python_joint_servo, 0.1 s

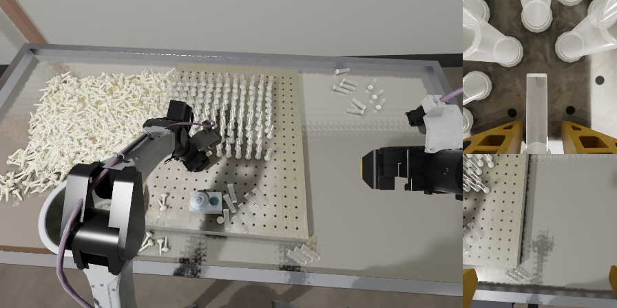R joints -14 76 98 -83 -6 -11, 273 -278 319, 49 0 -87, -1 -100 -1, 94. L joints -11 128 92 -40 15 41, 458 102 13, 19 -29 -94, -81 -59 2, 27. Camera 103 18 701, 47 -2 -88, -4 -100 0
right.servo_j([-0.239, 1.330, 1.704, -1.452, -0.113, -0.194])
right.gripper.move(0.094)
left.servo_j([-0.185, 2.228, 1.608, -0.706, 0.262, 0.719])
left.gripper.move(0.027)

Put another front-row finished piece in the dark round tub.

left.servo_j([-0.190, 2.244, 1.641, -0.714, 0.262, 0.709])
left.gripper.move(0.028)
